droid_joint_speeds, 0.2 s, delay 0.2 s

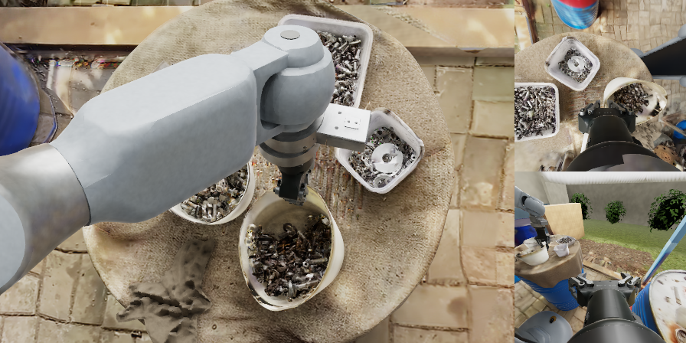R joints -143 47 111 122 54 -30 -48, 309 -457 214, 76 31 -57, 39 -92 2, 102. L joints 136 74 -72 -81 -56 31 62, 451 91 43, -20 3 -98, -96 17 21, 22. Camera 299 4 881, 22 17 -96, 3 -98 -17

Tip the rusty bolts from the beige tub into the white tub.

[0.00, 0.00, 0.00, 0.00, 0.00, 0.00, 0.00, 0.00, -0.06, -0.01, 0.00, -0.02, 0.00, 0.00, 0.03, 1.00]
